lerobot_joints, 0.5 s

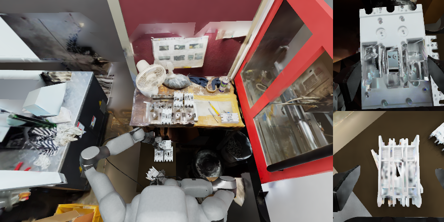R joints -34 58 -57 126 80 -41 63, 231 96 -101, 32 40 -86, 74 -67 -3, 96. L joints -14 -50 77 -82 -48 16 40, 471 35 -99, -2 -56 -82, -100 -4 5, 74. Camera 65 -26 1229, 49 3 -87, 1 -100 -2
{"right_j1.pos": -33.8, "right_j2.pos": 58.2, "right_j3.pos": -56.8, "right_j4.pos": 126.2, "right_j5.pos": 79.9, "right_j6.pos": -40.8, "right_j7.pos": 63.2, "right_grip.pos": 96, "left_j1.pos": -13.6, "left_j2.pos": -50.3, "left_j3.pos": 77.1, "left_j4.pos": -82.1, "left_j5.pos": -48.5, "left_j6.pos": 15.6, "left_j7.pos": 40.0, "left_grip.pos": 74}

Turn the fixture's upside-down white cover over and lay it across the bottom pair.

{"right_j1.pos": -26.3, "right_j2.pos": 61.1, "right_j3.pos": -63.2, "right_j4.pos": 125.0, "right_j5.pos": 86.1, "right_j6.pos": -37.6, "right_j7.pos": 68.5, "right_grip.pos": 97, "left_j1.pos": -13.4, "left_j2.pos": -52.9, "left_j3.pos": 79.4, "left_j4.pos": -81.7, "left_j5.pos": -44.8, "left_j6.pos": 16.7, "left_j7.pos": 37.1, "left_grip.pos": 33}
